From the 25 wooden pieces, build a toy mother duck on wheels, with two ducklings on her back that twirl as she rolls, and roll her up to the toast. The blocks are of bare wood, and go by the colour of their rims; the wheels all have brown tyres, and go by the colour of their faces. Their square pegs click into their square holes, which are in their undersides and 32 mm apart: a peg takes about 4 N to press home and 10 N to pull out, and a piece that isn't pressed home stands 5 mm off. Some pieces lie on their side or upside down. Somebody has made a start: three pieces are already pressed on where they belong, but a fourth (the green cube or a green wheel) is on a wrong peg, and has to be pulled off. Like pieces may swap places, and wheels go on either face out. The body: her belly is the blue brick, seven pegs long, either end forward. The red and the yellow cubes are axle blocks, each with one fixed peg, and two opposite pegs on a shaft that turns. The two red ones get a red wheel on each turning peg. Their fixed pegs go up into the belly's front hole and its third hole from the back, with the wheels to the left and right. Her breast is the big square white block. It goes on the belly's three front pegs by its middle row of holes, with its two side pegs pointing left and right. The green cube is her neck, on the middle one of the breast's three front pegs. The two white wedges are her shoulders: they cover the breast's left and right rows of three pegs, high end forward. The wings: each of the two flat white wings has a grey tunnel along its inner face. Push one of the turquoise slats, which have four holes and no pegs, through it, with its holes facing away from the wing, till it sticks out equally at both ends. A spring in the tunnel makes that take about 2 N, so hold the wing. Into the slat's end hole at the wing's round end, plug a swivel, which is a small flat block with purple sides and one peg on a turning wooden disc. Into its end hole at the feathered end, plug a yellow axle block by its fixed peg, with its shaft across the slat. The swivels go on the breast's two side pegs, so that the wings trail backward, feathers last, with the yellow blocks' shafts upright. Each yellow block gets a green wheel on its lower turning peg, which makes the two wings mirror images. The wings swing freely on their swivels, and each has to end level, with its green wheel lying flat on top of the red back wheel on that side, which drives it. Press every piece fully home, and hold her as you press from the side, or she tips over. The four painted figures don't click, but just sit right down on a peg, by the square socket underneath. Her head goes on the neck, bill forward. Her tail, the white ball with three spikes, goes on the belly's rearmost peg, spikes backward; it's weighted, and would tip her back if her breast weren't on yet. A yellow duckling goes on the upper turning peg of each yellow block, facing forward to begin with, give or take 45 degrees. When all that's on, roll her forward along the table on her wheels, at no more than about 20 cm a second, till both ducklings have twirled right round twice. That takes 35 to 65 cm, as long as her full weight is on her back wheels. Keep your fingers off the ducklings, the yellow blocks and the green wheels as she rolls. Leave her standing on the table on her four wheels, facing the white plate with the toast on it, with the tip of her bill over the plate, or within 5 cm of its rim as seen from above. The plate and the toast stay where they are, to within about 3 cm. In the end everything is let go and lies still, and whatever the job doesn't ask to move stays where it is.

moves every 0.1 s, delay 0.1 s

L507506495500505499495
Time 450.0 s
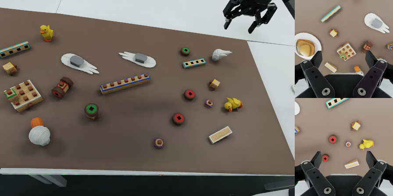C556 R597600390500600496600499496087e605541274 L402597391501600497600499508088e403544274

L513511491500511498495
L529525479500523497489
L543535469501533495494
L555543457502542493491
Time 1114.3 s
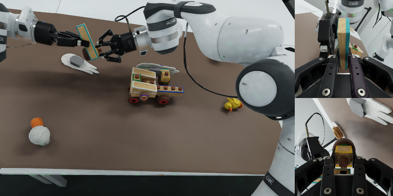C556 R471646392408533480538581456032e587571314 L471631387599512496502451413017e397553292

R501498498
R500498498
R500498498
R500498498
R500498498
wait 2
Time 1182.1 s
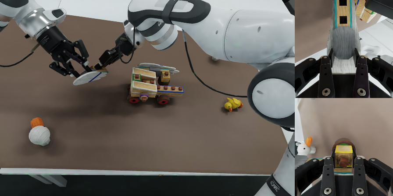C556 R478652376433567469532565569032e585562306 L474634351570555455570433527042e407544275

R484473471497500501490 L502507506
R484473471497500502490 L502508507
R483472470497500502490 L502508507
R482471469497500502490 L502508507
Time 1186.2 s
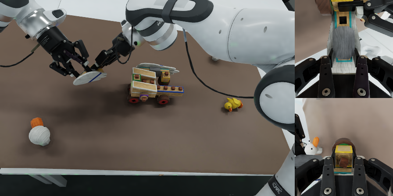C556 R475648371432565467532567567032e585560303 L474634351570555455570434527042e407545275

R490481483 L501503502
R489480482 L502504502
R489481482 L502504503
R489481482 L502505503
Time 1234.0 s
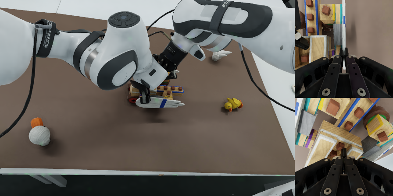C556 R531648363460587471558499418000e596543279 L529652345530595502502502400006e424546273

R504538495499497498500 L500497516503498497495
R504538495499497498500 L500497516503498497495
R504538495499497498500 L500497516503498497495
R504538495499497498500 L500497516503498497495
R504538495499497498500 L500497516503498497495
R504538495499497498500 L500497516503498497495
R504538495499497498500 L500497516503498497495
R504538495499497498500 L500497516503498497495
R504538495499497498500 L500497516503498497495
R504538495499497498500 L500497516503498497495
R504538495499497498500 L500497516503498497495
R504538495499497498500 L498498513502498498495
R504538495499497498500 L497498511
R504538495499497498500 L496499508501499499495
R504538495499497498500 L495500505
R504538495499497498500 L493501503500499500495
R504538495499497498500 L492501500500500501495
R504538495499497498500 L492501500
R504538495499497498500 L492501500
R504538495499497498500 L492501500
R504538495499497498500 L492501500
R504538495499497498500 L492501500
R504538495499497498500 L492501500
R504538495499497498500 L492501500
R504538495499497498500 L492501500
R504538495499497498500 L492501500
R504538495499497498500 L492501500
R504538495499497498500 L493501500
R504538495499497498500 L493501500
R505538495499497498500 L493501500
R505538495499497498500 L493501500
R505538495499497498500 L493501500
R505538495499497498500 L494501500
R505538495498497498500 L494501500
R505538495498497498500 L494501500
R505538495498497498500 L494501500
R505538495498497498500 L492501500
R505538495498497498500 L489502500500500501495
R506538495498497498500 L489502500
R506538495498497498500 L490502500
R506538495498497498500 L490502500
R507538495498497498500 L491502500
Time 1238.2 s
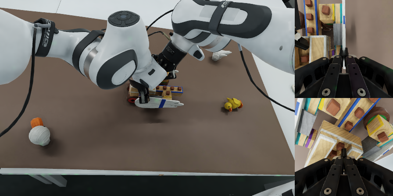C556 R530648363460587471558499418000e596543278 L527652345529596501501501400006e423546273

R507538495498497498500 L491502500
R507538495498497498500 L491502500
R508538495498497498500 L492502500
R508538495498497498500 L492502500
R508538495498497498500 L492502500
R508538495498497498500 L492502500
R508538495498497498500 L492502500
R508538495498497498500 L492502500
R508538495498497498500 L492502500
R508538495498497498500 L492502500
R507532496498498498500 L493501500
R505525496 L495501500
R504520497499499499500 L496501500
R504516497 L497501500
R503513497 L497501500
R503513497 L497501500
R502510498 L498500500
R502507498 L499500500
R501504498499500500500
R501501498 L500500500
R500501498
L501500500500500500514
L501500500500500500507
L501500500500500500507
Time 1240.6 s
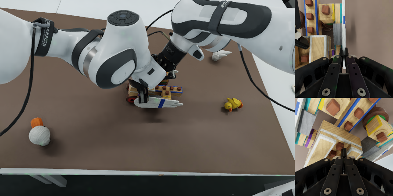C556 R530648363460587471558499418000e596543278 L527652345529596502501501400015e423546273

L503500498
R501501498 L506499496
R500501498 L506499496
R500501499 L506499496
R500501499 L505499496
L505500497
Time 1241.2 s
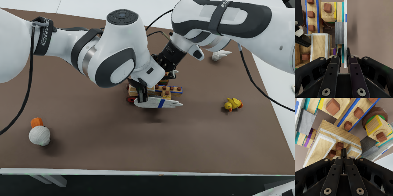C556 R530648362460587471558499418000e596543278 L527652345528596502501501400013e423546273

L504500497
L503501498
L502501499
hold
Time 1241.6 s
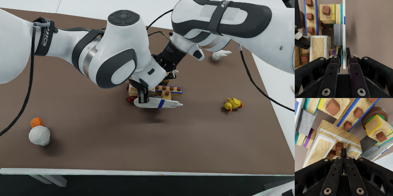C556 R530648362460587471558499418000e596543278 L527652345528596501501501400013e423546273

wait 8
R500497500 L499498500
R500494499 L498495500
R505484502500501500527 L496487500
R509474506500502499527 L494479500
R527472519500505497540 L492469499
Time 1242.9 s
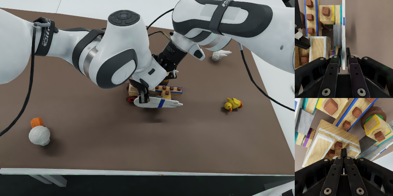C556 R531646362460586469557497418014e596543279 L528651345529596502501502400013e423546272

R543472532501508496540 L488462498
R562480546502512493540 L487462497
R573487554503515491539 L487466496
R577493558502520489526 L489477495
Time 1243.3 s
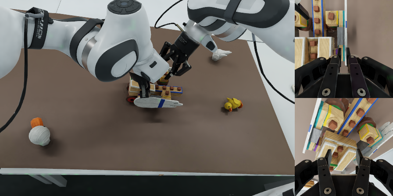C556 R545640372459588474547495412064e599543279 L527642346529596504501504400013e422545270

R576497560502524488513 L491486494
R575500562501528487500 L492492494497500500500
R575502565501531486500 L493494495497500500500
R575503568502533486500 L493494495497500499500
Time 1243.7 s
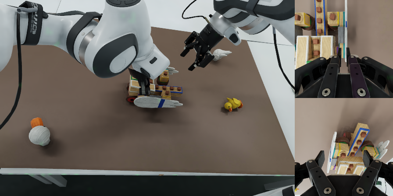C556 R568639387462591484520491402077e602544283 L526640346528596504501504400013e421544268

R576503569503535487500 L493494495497500499500
R576503569504535488500 L493494496
R577503569504535489500 L494495497
R576509568504531490500 L496497498
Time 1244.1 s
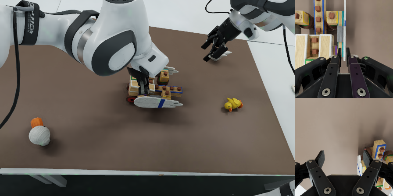C556 R591640404467594498481491402078e604547290 L525639345529596502502501400013e421544267

R575516567504528491500 L498499498
R572527567504524492500 L499502499
R569536567504521494500 L499503499
R559536563505517496500 L500502499
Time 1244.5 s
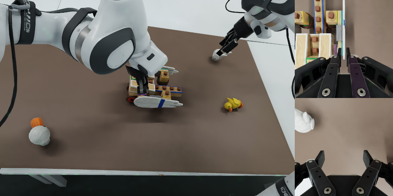C556 R613647419474596507455494411078e606554300 L525638344529596501501501400013e420543266

R552534559505514497500 L500501500
R535524548505509497500
R521514538504506498500
R508509530504503498500
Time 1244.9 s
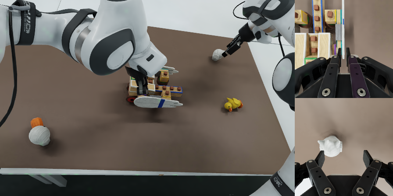C556 R627658429477597510445496417078e608562310 L524639344529596501501501400013e420543266

R500507524504502499500
R497506521504501499500
R497506519504501499500
R497503518505501499500
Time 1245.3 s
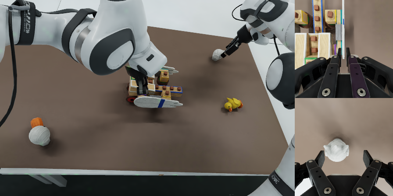C556 R627662431477597510444496417078e608565313 L524638344529596501501501400013e420543266

R498500518505501499500
R498497517505500499500
R498496516504500499500
R498495516504500499500
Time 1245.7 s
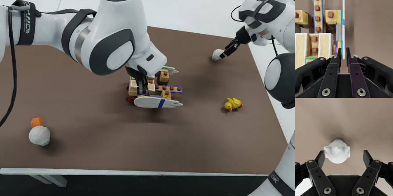C556 R627663431477597511444496418078e608566314 L524638344529596502501501400013e420543266

R498495516504500499500
R498497514504500499500
R499499509
R500501505
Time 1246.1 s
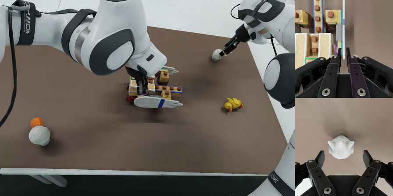C556 R626661435478596514444499417078e608566314 L525638345529596502501501400013e420543266

hold
hold
hold
hold
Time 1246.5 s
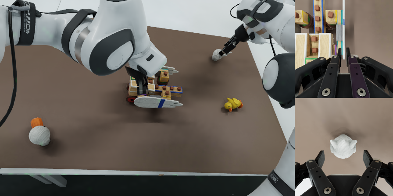C556 R626662436478596515444500417078e608567315 L525638344529596502501501400013e420543266

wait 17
R499504500
R497509501
R496515501
R496519502
R498518502
R499518503
R499516503
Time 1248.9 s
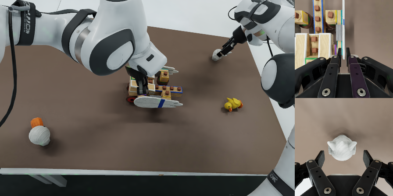C556 R625665436478596515443499418077e608568315 L525638344529596502501501400013e420543266

R499515503
R499512503
R499512503
R499513503
